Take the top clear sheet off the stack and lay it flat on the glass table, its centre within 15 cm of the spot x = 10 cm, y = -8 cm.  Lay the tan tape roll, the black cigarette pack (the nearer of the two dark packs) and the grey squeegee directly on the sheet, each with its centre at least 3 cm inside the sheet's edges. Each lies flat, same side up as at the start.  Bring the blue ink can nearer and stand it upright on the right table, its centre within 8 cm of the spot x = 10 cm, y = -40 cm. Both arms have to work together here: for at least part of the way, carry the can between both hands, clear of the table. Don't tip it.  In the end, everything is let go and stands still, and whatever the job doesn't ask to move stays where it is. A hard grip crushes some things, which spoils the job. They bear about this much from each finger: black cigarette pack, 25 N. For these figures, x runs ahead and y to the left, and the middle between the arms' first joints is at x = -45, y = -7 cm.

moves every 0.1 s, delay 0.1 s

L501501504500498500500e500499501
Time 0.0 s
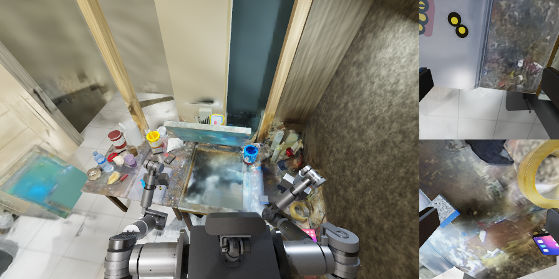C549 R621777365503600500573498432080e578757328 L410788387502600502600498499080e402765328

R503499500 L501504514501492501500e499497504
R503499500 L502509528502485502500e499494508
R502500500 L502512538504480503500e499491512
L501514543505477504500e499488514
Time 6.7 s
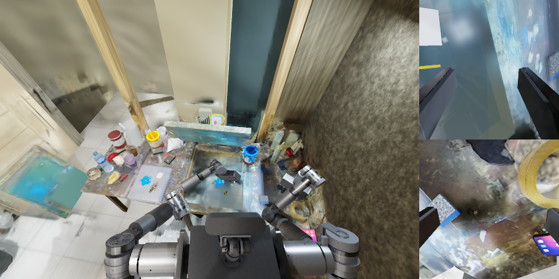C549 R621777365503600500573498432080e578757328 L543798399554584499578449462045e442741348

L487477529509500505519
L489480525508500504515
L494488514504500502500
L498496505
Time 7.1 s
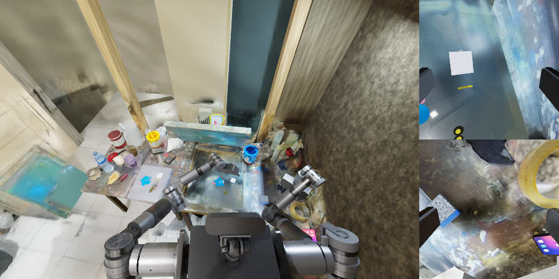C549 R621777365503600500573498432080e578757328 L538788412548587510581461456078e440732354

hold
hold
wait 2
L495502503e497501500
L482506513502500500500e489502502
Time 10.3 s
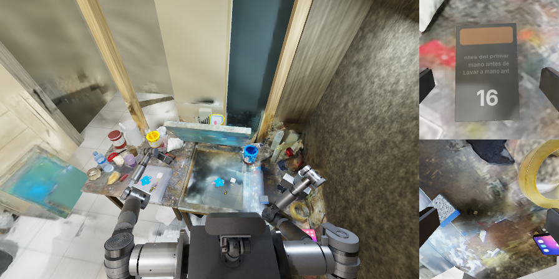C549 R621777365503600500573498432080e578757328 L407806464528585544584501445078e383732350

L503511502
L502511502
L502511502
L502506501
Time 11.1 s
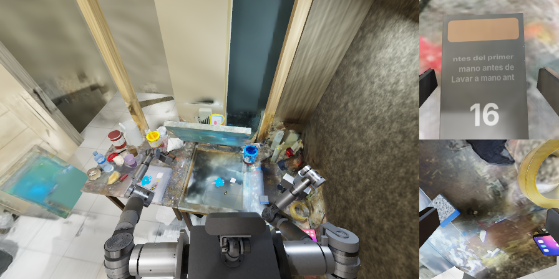C549 R621777365503600500573498432080e578757328 L408811465529585544584500445073e387731352

L500500500500500500493
L500500500500500500493
L500500500500500500493
L500500500500500500493
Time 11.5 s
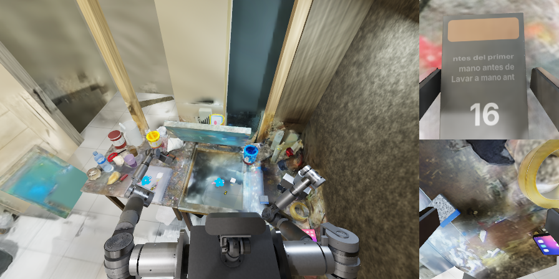C549 R621777365503600500573498432080e578757328 L408811465529585544584500445064e387731352

L500500500500500500493
L500500500500500500493
L500500500500500500493
L500500500500500500493
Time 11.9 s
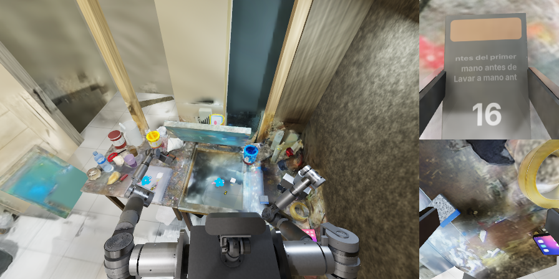C549 R621777365503600500573498432080e578757328 L408811465529585544584500445053e387731352

L500500500500500500493
L500500500500500500493
L500500501500500500493
L500500500500500500494
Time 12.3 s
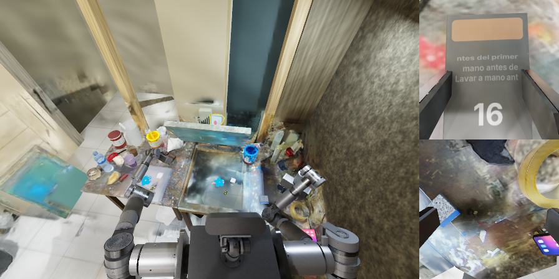C549 R621777365503600500573498432080e578757328 L408811465529585544584500445046e387731352

L500500500500500500495
L500500500500500500495
L501489500500500500507
L500480500
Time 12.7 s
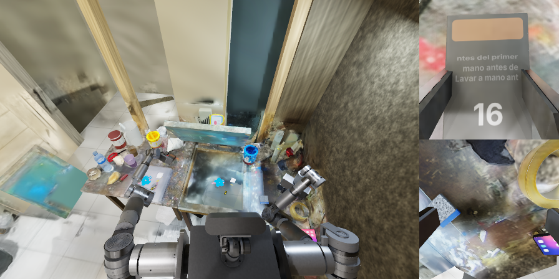C549 R621777365503600500573498432080e578757328 L409811465529585544584500445046e387730352

L498477500501503500500
L498477500501504500500
L498485501
L499495501
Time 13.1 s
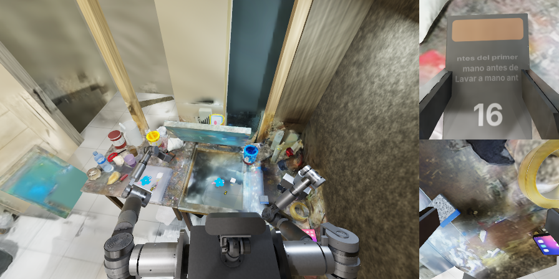C549 R621777365503600500573498432080e578757328 L409803464530585543582500442046e384730352

hold
hold
hold
L516502495499505500500e505500502
L559508477497519501500e516508502
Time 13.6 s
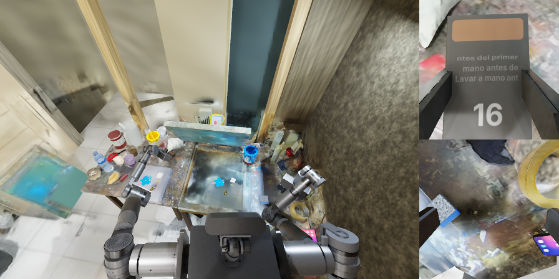C549 R621777365503600500573498432080e578757328 L409801465531585543581501441046e385730352

L609513452496536502500e529518501
L645513423496550501500e540526499
L589507448498530500500e525517498
L591502436499533499500e528519496
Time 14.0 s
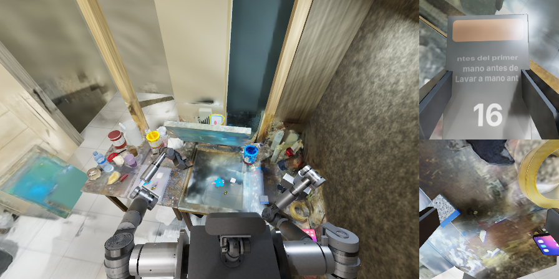C549 R621777365503600500573498432080e578757328 L451806443545587519542498409046e395736352

L614497399500551498500e539523494
L581496430500534497500e529516495
L561492436500528497500e525513494
L562487422501535496500e528514493
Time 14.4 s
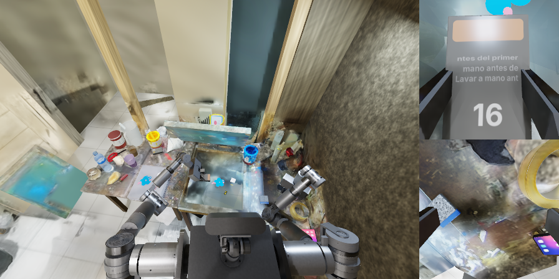C549 R621777365503600500573498432080e578757328 L486804413550586493489498401046e407743350

L550489439501527496500e523512494
L519495476501510498500e509505497
L504499495
hold
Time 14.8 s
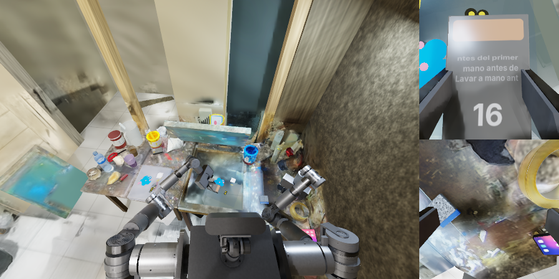C549 R621777365503600500573498432080e578757328 L501801393549585479460500408046e414747348

hold
hold
L500506500
L500512500
L500512499
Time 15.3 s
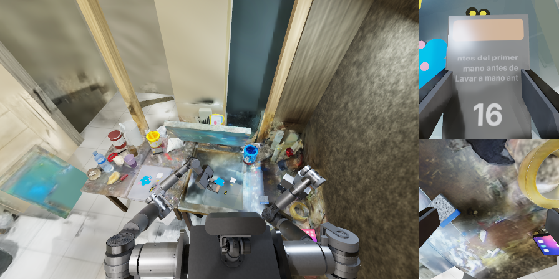C549 R621777365503600500573498432080e578757328 L501802394549584479460501408046e413747348

L500512499
L500513500
L500512500
L500508499
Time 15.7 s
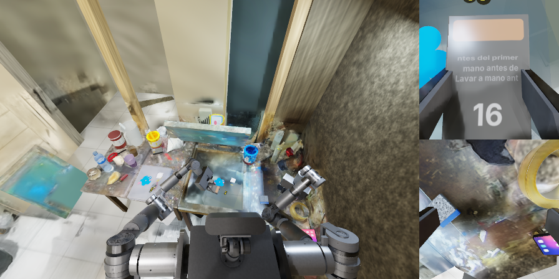C549 R621777365503600500573498432080e578757328 L500807394549585480461501408046e414748347

L501505499
L501503499500500500525
L500501500500500500525
L500500500500500500508
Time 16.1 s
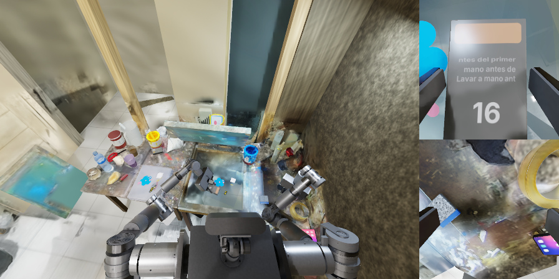C549 R621777365503600500573498432080e578757328 L500809394549585479461501408066e414749347

hold
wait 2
L499488501
L498477502
L490470514500496496500
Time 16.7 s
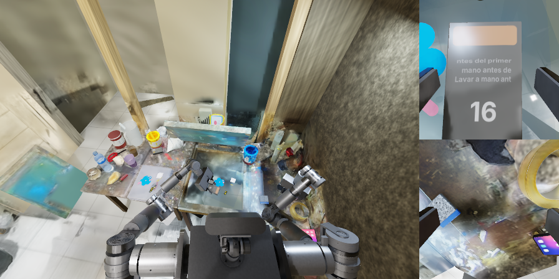C549 R621777365503600500573498432080e578757328 L500808393549585479461500408070e414749347

L482468524500492493500
L475467530501490493505
L474468531501490493505
L475470530501491493505
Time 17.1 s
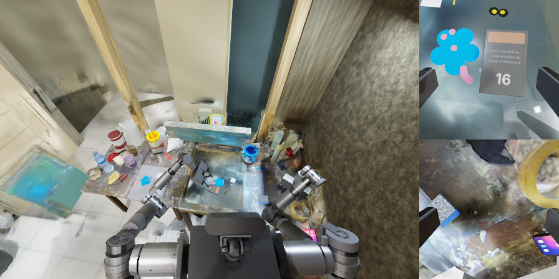C549 R621777365503600500573498432080e578757328 L495795401557580484469503405073e407746348

L475469530501490493500
L478474525500491494500
L481478521500493495500
L490488512500497498500
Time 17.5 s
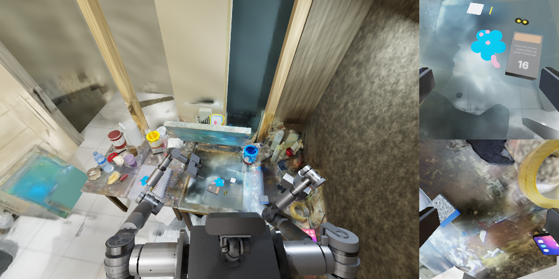C549 R621777365503600500573498432080e578757328 L485783413567574493483506402078e400743349

L497497504
hold
hold
hold
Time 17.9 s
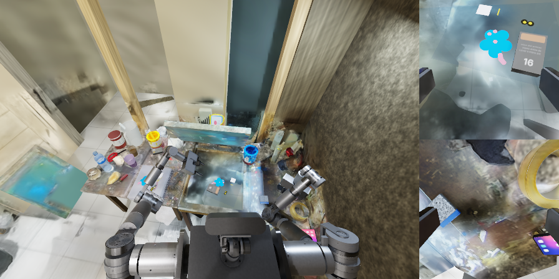C549 R621777365503600500573498432080e578757328 L482780416569573495486506401078e398742349

Re500500500
R498503502500503501500e500501499
R496507503500506501500e499502497
R494510504500508502500e498504495
R491513505500510503500e498505493
R490515505500512503500e498505492
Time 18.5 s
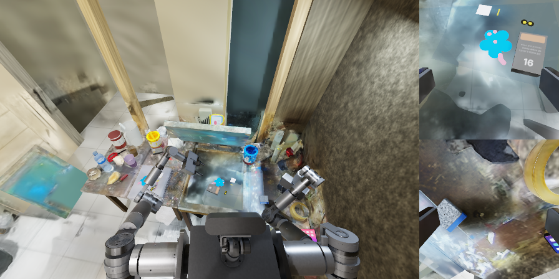C549 R619779366501600501567500425080e578758327 L482780416569573495486506401078e398742349

R487518505500514504500e497506491
R485519505499515505500e497506490
R484520505499516505500e497506490
R483520505499517506500e497506489
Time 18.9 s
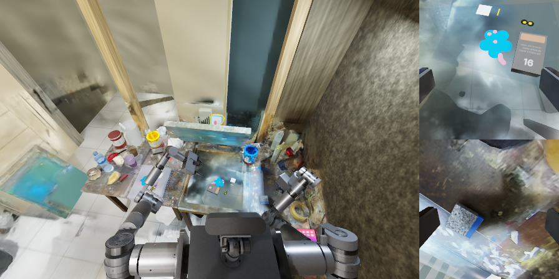C549 R613787370495600501546504411080e577760323 L482780416569573495486506401078e398742349

R481521504498517507500e497506489
R480521503498517507500e497506489
R480520502497516506500e496506489
R481518501497515506500e497505490
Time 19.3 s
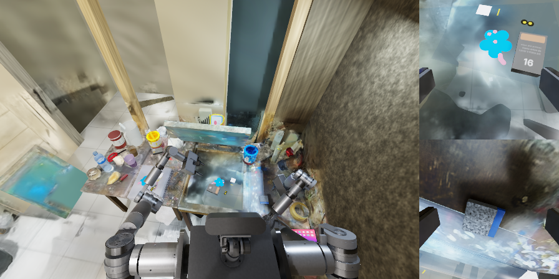C549 R606794372486599502523505403080e576762319 L482780416569573495486506401078e398742349

R483515501497514506500e498504491
R485513500497512505500e498503493
R487511500497510504500e498503494
R490508499498508504500e498502495
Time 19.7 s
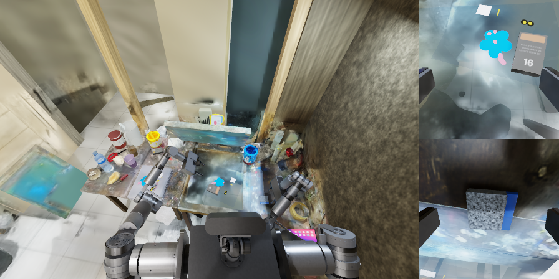C549 R598801373478598502499501400080e574764315 L482780416568573495486506401078e398742349

R494505499499504502500e499501497
R498502499e500501499
hold
hold
